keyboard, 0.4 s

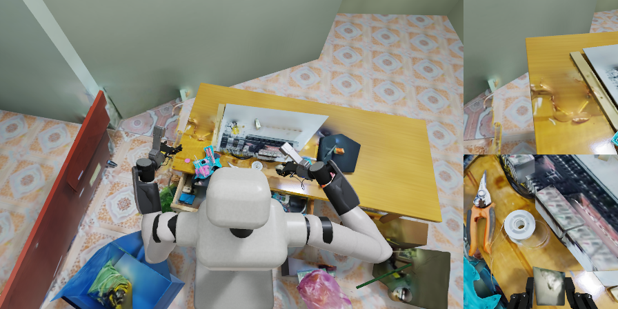R 254 1123 504, -40 81 43, 73 0 69, 36. L -274 1112 619, 23 59 77, 96 0 -29, 70. Camera 1829, 1 89 45, 100 -2 0

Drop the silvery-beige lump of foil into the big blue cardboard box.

R> a10 w3 q1 j1 x7
